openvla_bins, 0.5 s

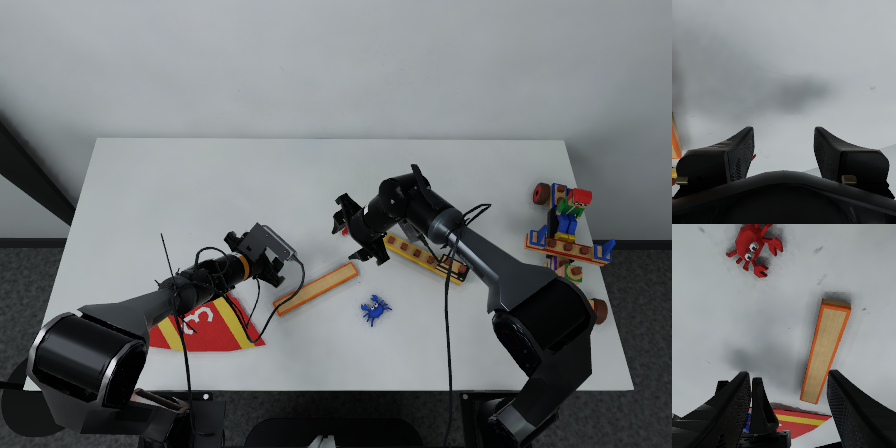R 22 35 827, -38 36 85, 55 83 -11, 52. L -136 56 893, 34 -18 92, -75 -64 15, 52. Camera 884, 1 -42 -91

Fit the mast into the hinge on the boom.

129 150 152 105 152 132 134 128 128 128 128 128 128 134
